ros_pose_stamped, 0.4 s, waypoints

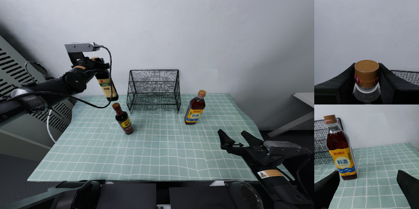R 185 -293 169, 98 1 -21, -1 -99 -11, 100. L 458 308 373, 99 10 -6, 10 -99 -1, 33. Camera 18 17 530, 69 2 -73, 0 -100 -2
right_pose: {position: {x: 0.1846, y: -0.2930, z: 0.1691}, orientation: {x: -0.777, y: 0.040, z: -0.627, w: 0.038}}
right_gripper: {position: 0.0998}
left_pose: {position: {x: 0.4576, y: 0.3083, z: 0.3732}, orientation: {x: -0.727, y: -0.034, z: -0.685, w: 0.038}}
left_gripper: {position: 0.0326}

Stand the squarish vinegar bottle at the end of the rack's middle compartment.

left_pose: {position: {x: 0.4496, y: 0.2352, z: 0.4551}, orientation: {x: -0.692, y: 0.006, z: -0.722, w: 0.007}}
left_gripper: {position: 0.0000}
